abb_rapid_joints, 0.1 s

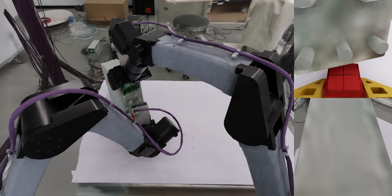R joints 46 124 118 -48 9 11, 406 74 172, 52 31 -80, 52 -85 1, 82. L joints -58 126 63 6 -70 -55, 349 41 28, 90 33 -29, 35 -94 -1, 32. Camera -71 -9 552, 71 2 -70, 2 -100 0
T_ROB_R: MoveAbsJ [46.0,124.4,118.2,-47.8,9.2,11.4], vmax, fine, tool0;
T_ROB_R: g_MoveTo 81.8;
T_ROB_L: MoveAbsJ [-58.1,125.8,63.1,5.8,-69.9,-54.6], vmax, fine, tool0;
T_ROB_L: g_MoveTo 32.5;

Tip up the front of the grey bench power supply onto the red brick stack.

T_ROB_R: MoveAbsJ [46.0,123.2,117.7,-46.8,9.5,11.9], vmax, fine, tool0;
T_ROB_R: g_MoveTo 40.8;
T_ROB_L: MoveAbsJ [-58.0,125.6,62.8,6.4,-68.9,-54.2], vmax, fine, tool0;
T_ROB_L: g_MoveTo 0.0;
